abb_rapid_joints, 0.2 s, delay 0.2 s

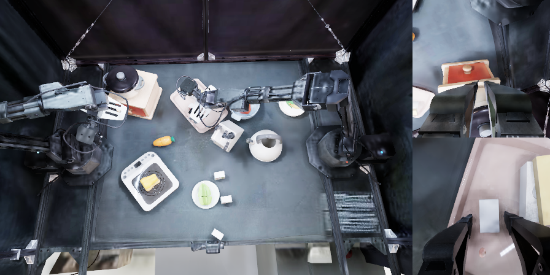R joints -18 28 4 -15 29 27, 188 54 24, 27 42 -87, 84 -55 0, 39. L joints 14 -35 39 17 90 120, 110 328 198, 27 14 -95, 27 94 21, 6. Camera -275 18 974, 34 -1 -94, -3 -100 0
T_ROB_R: MoveAbsJ [-18.0,28.3,3.7,-14.8,28.5,27.0], vmax, fine, tool0;
T_ROB_R: g_MoveTo 39.3;
T_ROB_L: MoveAbsJ [13.7,-34.6,38.6,17.5,89.9,119.7], vmax, fine, tool0;
T_ROB_L: g_MoveTo 5.8;

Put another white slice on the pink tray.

T_ROB_R: MoveAbsJ [-15.7,18.4,7.1,-11.9,36.9,23.5], vmax, fine, tool0;
T_ROB_L: g_MoveTo 5.9;
